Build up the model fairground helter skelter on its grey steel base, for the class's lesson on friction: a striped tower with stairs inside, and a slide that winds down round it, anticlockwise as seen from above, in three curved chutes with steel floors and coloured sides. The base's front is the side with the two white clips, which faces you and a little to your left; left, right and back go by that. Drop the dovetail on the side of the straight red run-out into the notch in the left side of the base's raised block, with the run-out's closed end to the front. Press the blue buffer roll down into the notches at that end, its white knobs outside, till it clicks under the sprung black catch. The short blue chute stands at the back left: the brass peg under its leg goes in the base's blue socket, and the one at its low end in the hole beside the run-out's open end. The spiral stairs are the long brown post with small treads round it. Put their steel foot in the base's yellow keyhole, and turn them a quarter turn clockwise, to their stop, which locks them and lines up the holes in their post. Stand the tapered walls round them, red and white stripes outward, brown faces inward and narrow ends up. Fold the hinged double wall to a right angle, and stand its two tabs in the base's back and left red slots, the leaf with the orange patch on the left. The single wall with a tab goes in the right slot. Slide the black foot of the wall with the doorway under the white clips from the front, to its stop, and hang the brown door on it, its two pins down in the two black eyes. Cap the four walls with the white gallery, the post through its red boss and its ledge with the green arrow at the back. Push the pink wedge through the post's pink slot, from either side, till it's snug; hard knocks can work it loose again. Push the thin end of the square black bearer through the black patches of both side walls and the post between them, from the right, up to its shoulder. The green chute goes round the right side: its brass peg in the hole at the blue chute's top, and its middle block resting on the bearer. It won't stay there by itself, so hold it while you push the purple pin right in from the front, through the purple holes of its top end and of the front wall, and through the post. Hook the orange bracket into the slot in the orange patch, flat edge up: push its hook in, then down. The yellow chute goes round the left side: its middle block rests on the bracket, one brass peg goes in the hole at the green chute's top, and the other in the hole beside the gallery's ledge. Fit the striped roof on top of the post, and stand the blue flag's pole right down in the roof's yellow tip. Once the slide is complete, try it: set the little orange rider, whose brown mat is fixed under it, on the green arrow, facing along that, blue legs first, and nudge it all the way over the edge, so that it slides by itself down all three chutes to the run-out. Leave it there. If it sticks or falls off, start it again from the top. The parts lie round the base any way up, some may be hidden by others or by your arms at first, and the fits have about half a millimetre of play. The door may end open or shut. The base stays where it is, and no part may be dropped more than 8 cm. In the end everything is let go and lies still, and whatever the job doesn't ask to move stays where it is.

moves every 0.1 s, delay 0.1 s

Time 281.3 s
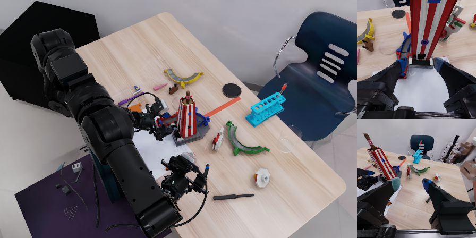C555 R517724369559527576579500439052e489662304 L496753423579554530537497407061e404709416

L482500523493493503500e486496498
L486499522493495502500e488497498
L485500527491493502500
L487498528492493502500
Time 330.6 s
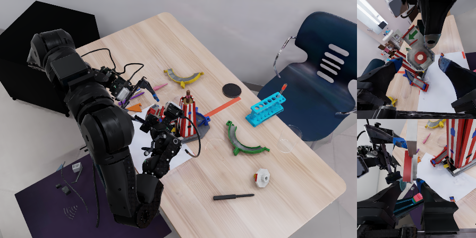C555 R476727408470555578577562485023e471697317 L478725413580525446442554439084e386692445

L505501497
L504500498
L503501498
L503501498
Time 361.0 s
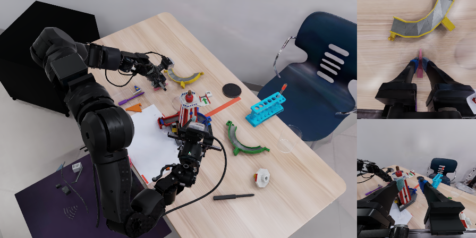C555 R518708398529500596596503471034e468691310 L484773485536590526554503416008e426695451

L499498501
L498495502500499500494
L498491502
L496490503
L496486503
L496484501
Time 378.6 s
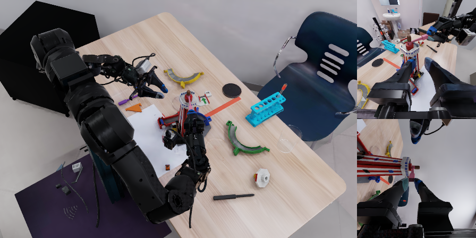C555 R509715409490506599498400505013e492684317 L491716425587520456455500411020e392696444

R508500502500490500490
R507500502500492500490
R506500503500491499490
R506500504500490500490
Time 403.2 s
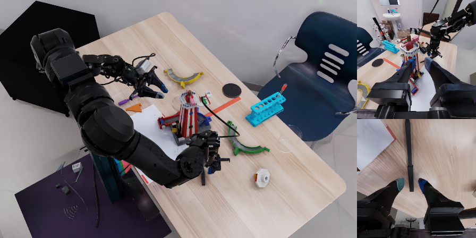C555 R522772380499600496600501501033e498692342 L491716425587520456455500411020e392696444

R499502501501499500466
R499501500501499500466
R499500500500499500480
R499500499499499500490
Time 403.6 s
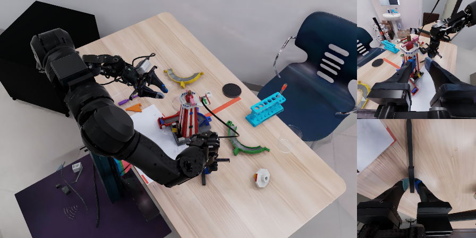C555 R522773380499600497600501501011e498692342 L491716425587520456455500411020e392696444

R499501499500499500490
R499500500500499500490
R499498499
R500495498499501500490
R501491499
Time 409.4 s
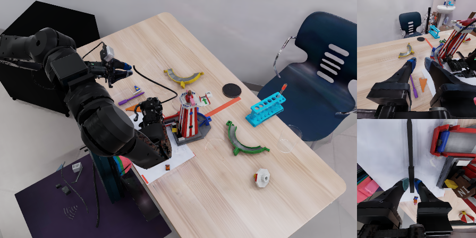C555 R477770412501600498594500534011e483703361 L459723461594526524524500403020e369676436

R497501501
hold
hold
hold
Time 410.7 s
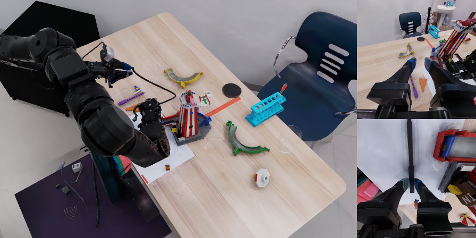C555 R476772413501600498594500535011e481703362 L459723461594526524524500403020e369676436

R500502500e493503500
R498502500
hold
R500500500
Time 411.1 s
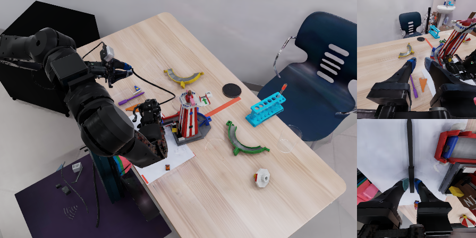C555 R475773413501600498593500536011e480704362 L459723461594526524524500403020e369676436

hold
R500499500
hold
R500499500500500500514
R500499500500500500511
R500499500500500500508
hold
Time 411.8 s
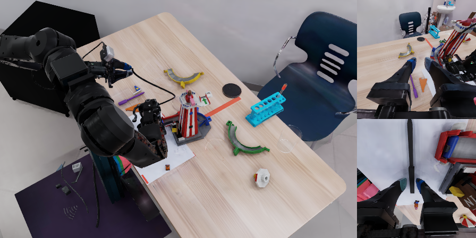C555 R475773413501600498593500536022e480704362 L459723461594526524524500403020e369676436

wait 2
R502497500
R503495500
R502492501
R502491499
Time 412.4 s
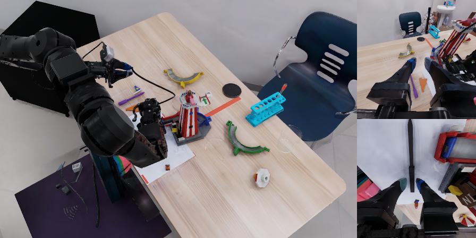C555 R475772413500600498593500536022e480704362 L459723461594526524524500403020e369676436

R502486500
R501483501
R502484502
R501487502
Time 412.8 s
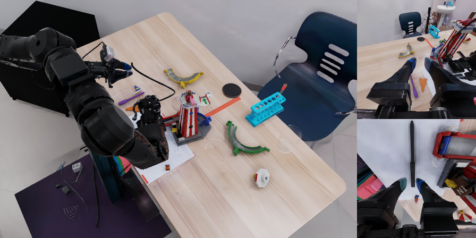C555 R475767413500600497593501537022e481704361 L459723461594526524524500403020e369676436

R502493500
R502497500
R502499499
hold
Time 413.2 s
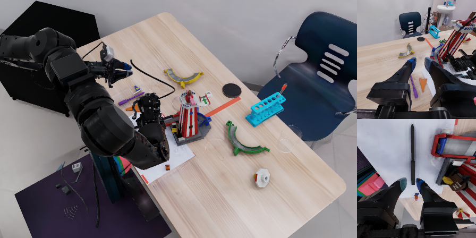C555 R475764413500600498593501537022e481704360 L459723461594526524524500403020e369676436

hold
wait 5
R500497500502500501500
R499494501504500502500
R499495500508500504500
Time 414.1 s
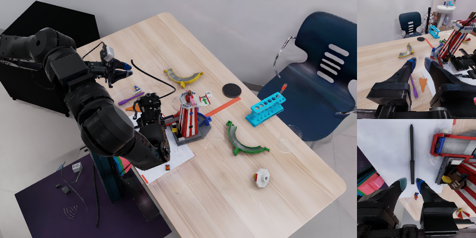C555 R476763413500600499593500536022e482704359 L459723461594526524524500403020e369676436

R498497500511500506500
R498499498510500506500
R498499500509500505500
R497498502507500504512
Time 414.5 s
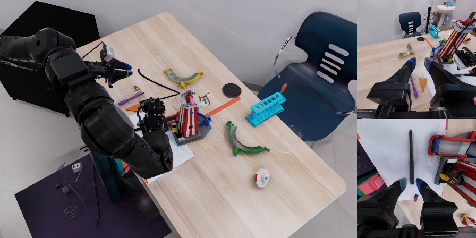C555 R476762413494599512593501536022e484703353 L459723461594526524524500403020e369676436

R498499500505500503512
R497499501504500503507e505498494
R498500500503500502500e505497495
hold
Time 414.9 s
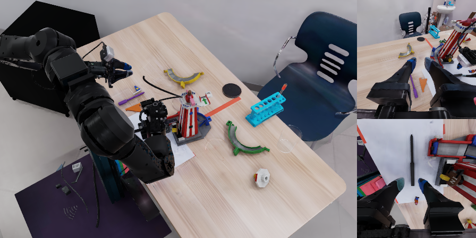C555 R476761413490598519594503535033e485703349 L459723461594526524524500403020e369676436

hold
hold
hold
hold
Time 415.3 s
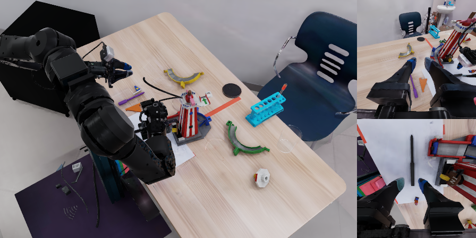C555 R476761413490598519594503535033e485703349 L459723461594526524524500403020e369676436

hold
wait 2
R498507503501499499500
R497515505
R496520504
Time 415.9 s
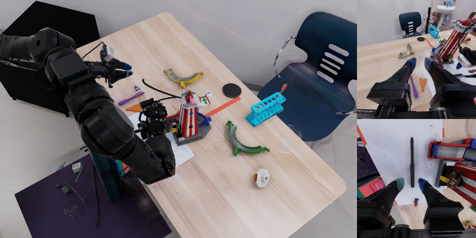C555 R476762414490597521593501536033e485703349 L459723461594526524524500403020e369676436

R496519503499500499500
R496516502
R496514501
R498510501
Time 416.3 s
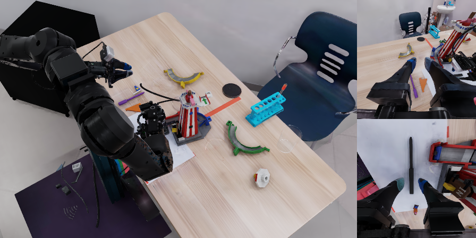C555 R475768416492597521593500536033e483704352 L459723461594526524524500403020e369676436

R498508500e492504502
R498506500e492504501
R497506500
R499503500500500501467
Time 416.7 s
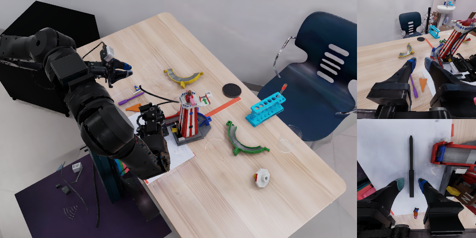C555 R475771416492597521593500537033e481705353 L459723461594526524524500403020e369676436

R499502500500500501467
R499501500500500501480
R499501499499500500489
R500501499499500500489
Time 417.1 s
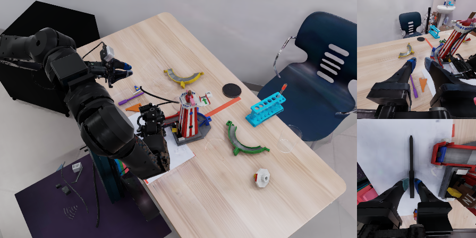C555 R474772416491597521593500537011e481705353 L459723461594526524524500403020e369676436

R499501500500500501489
R501498500500501500490
R503495499
R503491499
R502489501
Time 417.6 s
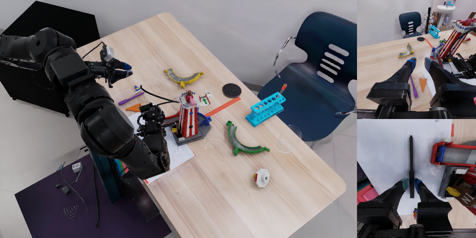C555 R475771416491597521593501536011e481705353 L459723461594526524524500403020e369676436

R502485500
R501482500
R502479500
R502477501
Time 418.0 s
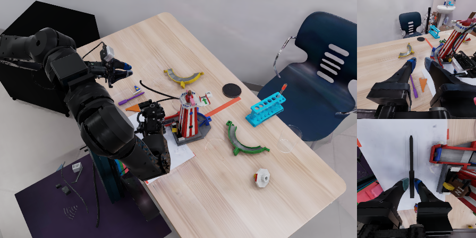C555 R474765416491597520593501536011e482704352 L459723461594526524524500403020e369676436

R503485501
R502494501
R502499499
R501499499
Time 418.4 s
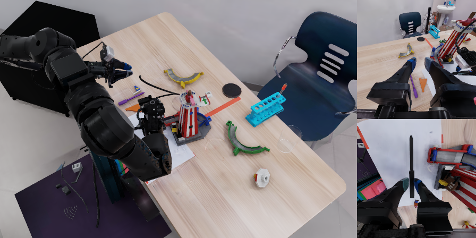C555 R474761416491597521593501536011e483704351 L459723461594526524524500403020e369676436

hold
hold
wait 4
R500507498500500501490
R500512497501500502490
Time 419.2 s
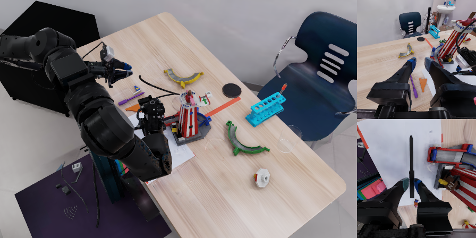C555 R474761416491597521593501536011e483704351 L459723461594526524524500403020e369676436

R500514496501500503490
R499513496
R498511498
R497510500
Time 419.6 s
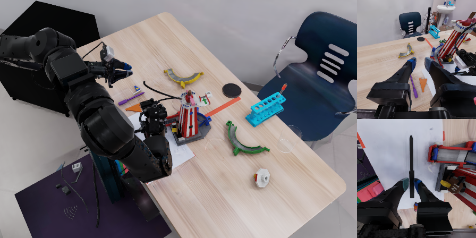C555 R475764416489597523593502536011e483704350 L459723461594526524524500403020e369676436

R496508500
R495508501
R496508501
R497507500
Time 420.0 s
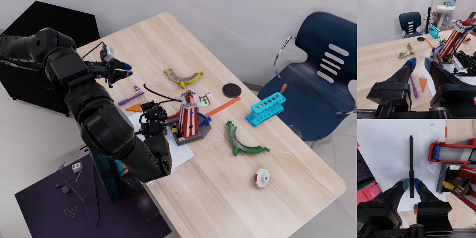C555 R476767415489597523594502535011e482704350 L459723461594526524524500403020e369676436

R497504500
R496502501
R496501501
R496501501
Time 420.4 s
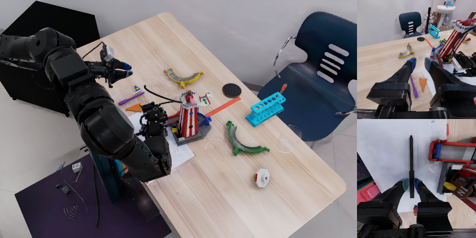C555 R476768415489597522594502535011e482704351 L459723461594526524524500403020e369676436

R497501501
hold
hold
hold
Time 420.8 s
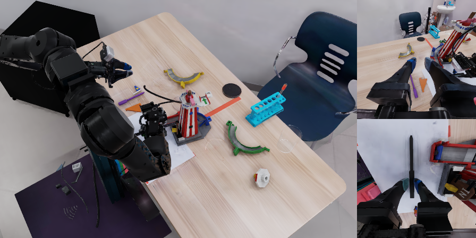C555 R475769416489597522593503536011e482704351 L459723461594526524524500403020e369676436

hold
R501502501
R503504501
R503504500
R502504500
R500503500
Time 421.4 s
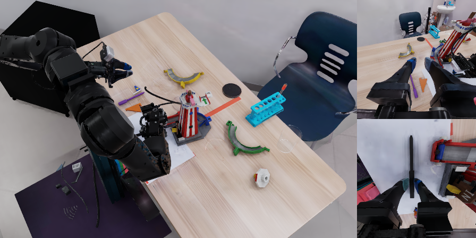C555 R475770415488597522593503536011e482704351 L459723461594526524524500403020e369676436

R500503500
R501502500
R501502500
hold
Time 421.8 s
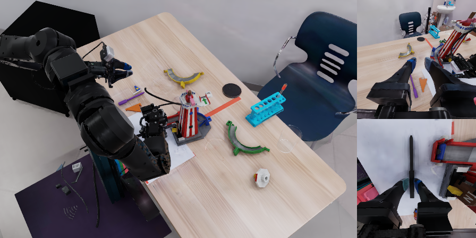C555 R475771415488597522593503536011e482705352 L459723461594526524524500403020e369676436

R501502501
R501501501
hold
R500500500
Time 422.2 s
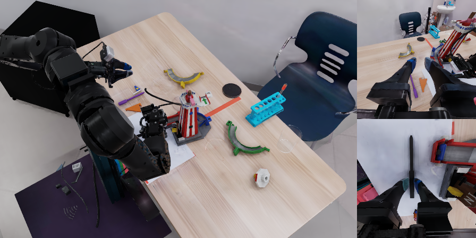C555 R475772416488597522593503536011e481705352 L459723461594526524524500403020e369676436

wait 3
R500500500500500500514
R500500500500500500511
R500500500500500500508
hold
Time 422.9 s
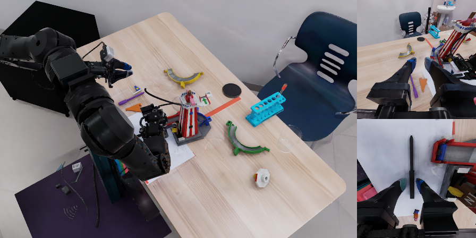C555 R475772416488597522593503536021e481705352 L459723461594526524524500403020e369676436

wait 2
R501498499
R502496498
R503493497
R503491496
R503487496
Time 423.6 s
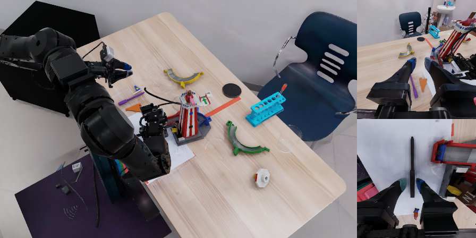C555 R475770415488597522593503537021e482704351 L459723461594526524524500403020e369676436

R503483496
R503484496
R503487496
R503493497
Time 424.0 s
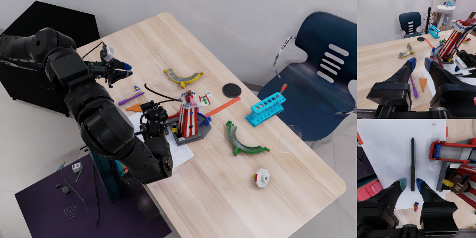C555 R475765414488597522593503537021e483704349 L459723461594526524524500403020e369676436

R502497498
R502499498
R502499498
R502500498
R502500498
hold
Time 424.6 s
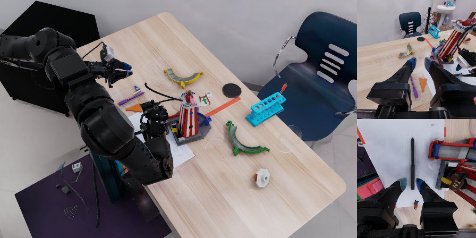C555 R476764414488597523593503537021e483704348 L459723461594526524524500403020e369676436

hold
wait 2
R500495501499500500500
R500491502497500499500
R500491504498500498512
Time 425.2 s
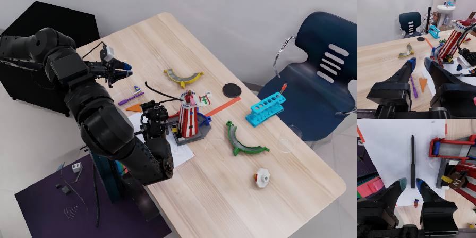C555 R476763412489597520593504536021e484704348 L459723461594526524524500403020e369676436

R499493505499500498512
R499496503499499499507
R499498503
R499499503
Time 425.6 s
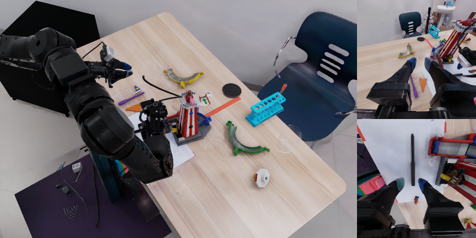C555 R476761413490598517593503536033e484704349 L459723461594526524524500403020e369676436

R499499503
R499499503
R500499502
hold
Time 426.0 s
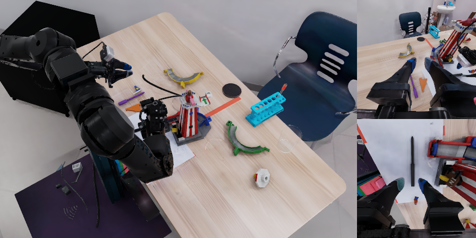C555 R476761413490598518593503536033e484704350 L459723461594526524524500403020e369676436

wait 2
R499509501
R498517503
R496521503
R496520501
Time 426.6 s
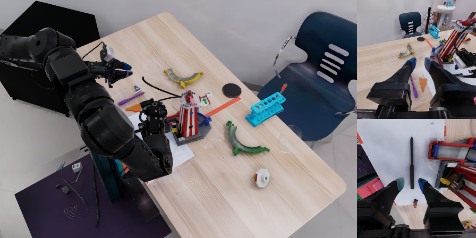C555 R476764415491598518593502536033e483704351 L459723461594526524524500403020e369676436

R497516501
R497513500
R497510501
R497508500
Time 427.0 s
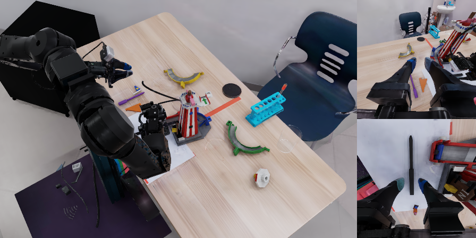C555 R475769415491598518593502536033e482704353 L459723461594526524524500403020e369676436

R498507500
R498506500
R498504500500500501467
R499502500500500501467
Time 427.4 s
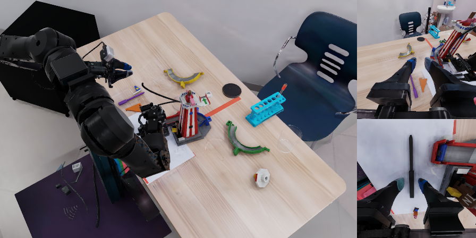C555 R475772416491598518593502536026e481705354 L459723461594526524524500403020e369676436

R499501499500500501481
R499501500500500501490
R499501500500500501490
R500500500500500500490
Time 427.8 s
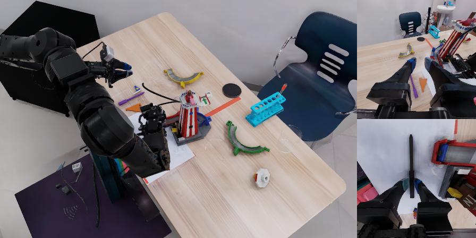C555 R475772416490598517593503537011e481705354 L459723461594526524524500403020e369676436

R501497500
R503495500500501500490
R503491500
R503489500
